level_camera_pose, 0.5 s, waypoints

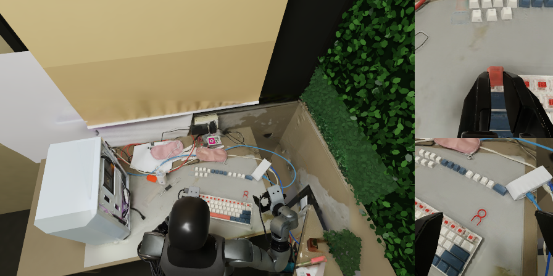R 245 950 308, -31 60 74, 93 5 35, 82. L -48 1091 351, 15 64 75, 98 0 -19, 13. Camera 1145, 0 85 52, 100 -1 0
R561738327469560574593505535082 L488773338515564575598500481013

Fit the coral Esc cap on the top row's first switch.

R561737327 L488773337515565575598500480000
